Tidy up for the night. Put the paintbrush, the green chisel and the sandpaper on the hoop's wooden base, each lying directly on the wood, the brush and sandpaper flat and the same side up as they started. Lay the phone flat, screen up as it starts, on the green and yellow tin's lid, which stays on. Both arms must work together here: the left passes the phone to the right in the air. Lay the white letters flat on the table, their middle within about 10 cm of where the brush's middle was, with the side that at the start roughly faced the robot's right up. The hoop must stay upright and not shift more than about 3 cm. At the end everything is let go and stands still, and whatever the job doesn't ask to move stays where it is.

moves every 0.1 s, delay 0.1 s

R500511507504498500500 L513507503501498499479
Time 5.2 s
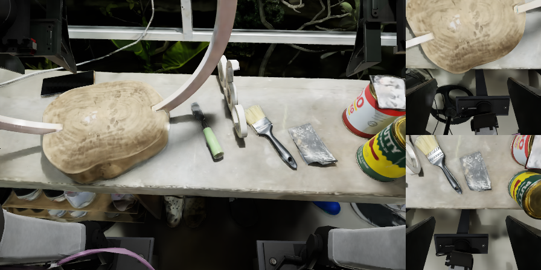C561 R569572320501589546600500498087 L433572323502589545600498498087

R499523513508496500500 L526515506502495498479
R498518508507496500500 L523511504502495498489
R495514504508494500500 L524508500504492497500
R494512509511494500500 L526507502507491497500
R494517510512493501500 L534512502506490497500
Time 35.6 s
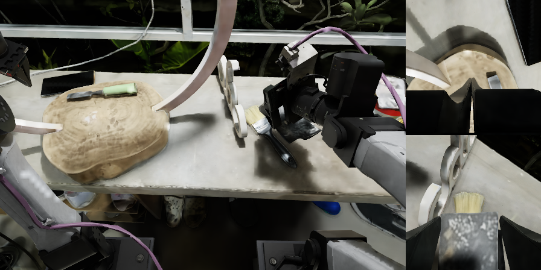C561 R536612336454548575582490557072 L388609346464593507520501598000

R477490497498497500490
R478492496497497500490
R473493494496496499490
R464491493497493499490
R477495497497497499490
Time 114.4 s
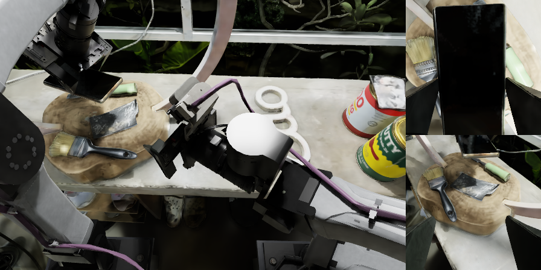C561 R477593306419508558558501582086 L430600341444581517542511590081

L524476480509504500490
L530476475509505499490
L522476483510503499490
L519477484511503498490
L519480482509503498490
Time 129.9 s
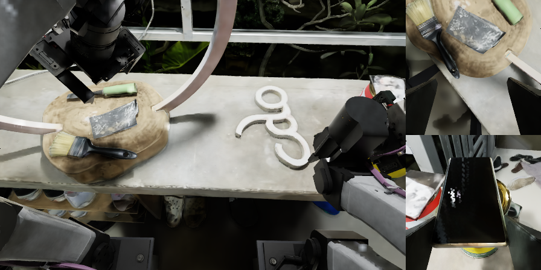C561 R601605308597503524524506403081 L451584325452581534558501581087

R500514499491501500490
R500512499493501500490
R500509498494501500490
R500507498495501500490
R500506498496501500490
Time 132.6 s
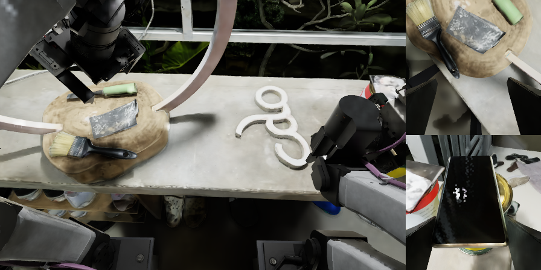C561 R602608309597505523523500403081 L451584325452581534558501581087

R500501499500500500508
R500501499499500500507
R499499502
R499499503
R499499503
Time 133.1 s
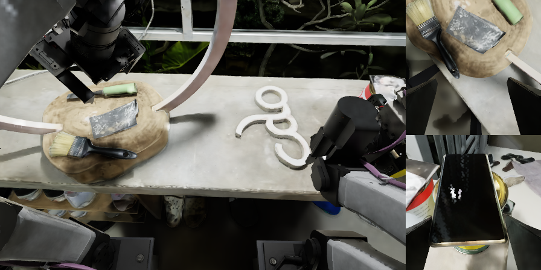C561 R602609307598505521521498402086 L451584325452581534558501581087

R500495502504498500500
R500491502506498500500
R499484500509498500500
R499478500512498500500
R499474498515498500500
R499473497515498500500
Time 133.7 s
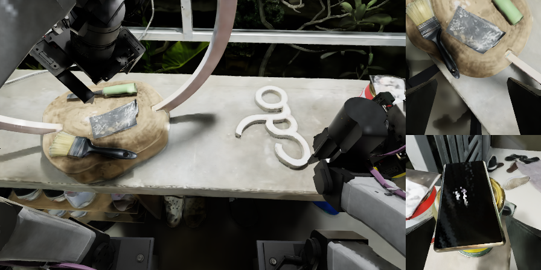C561 R602603306598502522521508403086 L451584325452581534558501581087

R499472496516498500500
R499472496516498500500
R496479498512498500500
R494485501507498500500
R492489502504499500500
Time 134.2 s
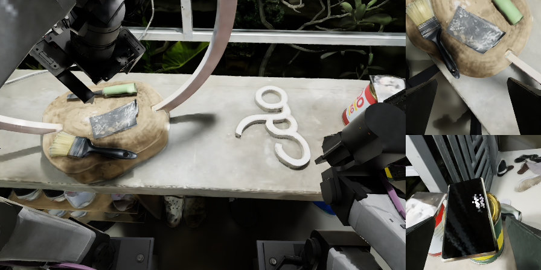C561 R601595303598499521521523405086 L451584325452581534558501581087

R491490503503498500500
R491489502503499500500
R492488501504499500500
R494489502504499500500
R497490503504499500500
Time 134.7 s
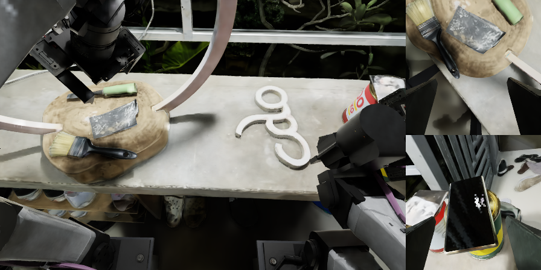C561 R599594302598499521521522405086 L451584325452581534558501581087

R498491504503499500500
R498491504504498500500
R497491505504498500500
R498491505504498500500
R499492504503498500500
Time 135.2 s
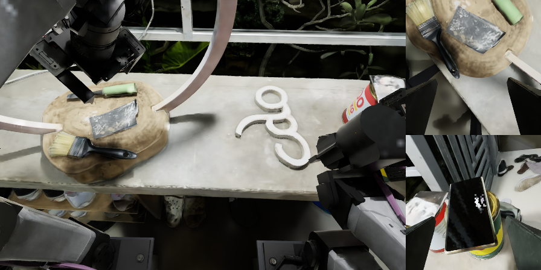C561 R598594302598498521521523405086 L451584325452581534558501581087

R499493503
R499495502
R499498502
hold
hold
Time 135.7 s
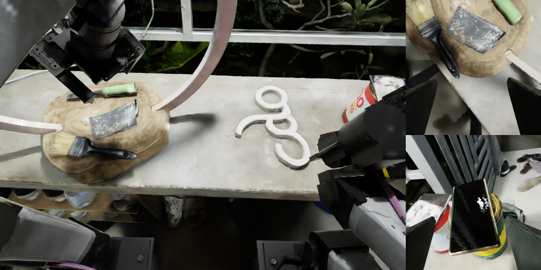C561 R598592303598498522521526406086 L451584325452581534558501581087

hold
hold
hold
hold
hold
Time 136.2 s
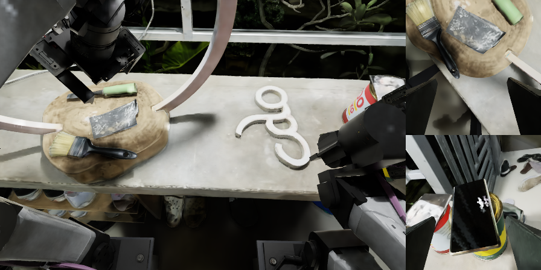C561 R598592303598498522521526406086 L451584325452581534558501581087

hold
hold
hold
hold
hold
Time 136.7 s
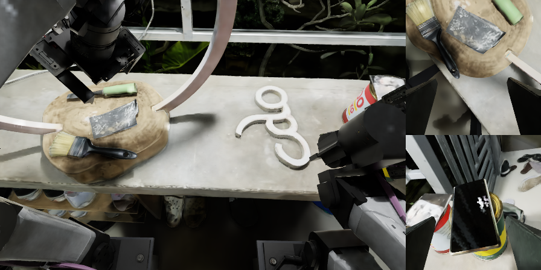C561 R598592303598498522522525406086 L451584325452581534558501581087

hold
hold
hold
hold
hold
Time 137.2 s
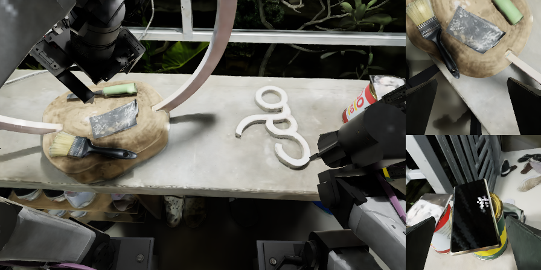C561 R598592303598498522522525406086 L451584325452581534558501581087

done
